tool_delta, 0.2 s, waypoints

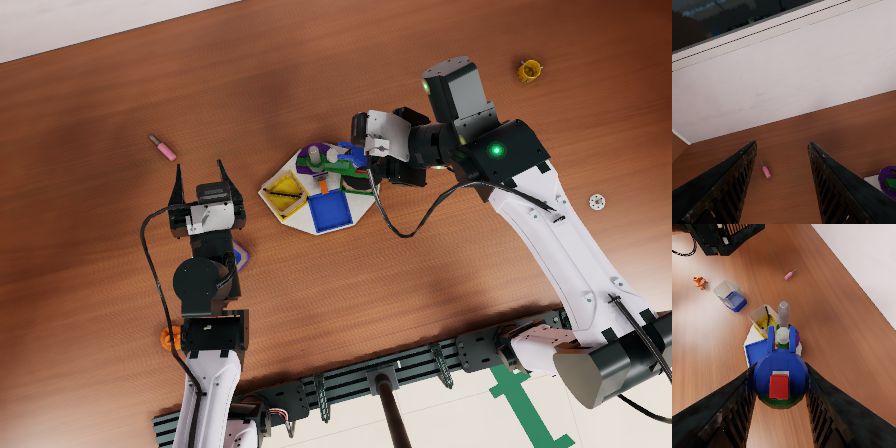R 48 684 136, -71 70 5, 7 1 100, 44. L -197 659 107, -20 13 97, 95 28 16, 55. Camera 888, 0 100 4, 100 0 0

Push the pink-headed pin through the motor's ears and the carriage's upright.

R496502501498497500490 L448479526525476481499
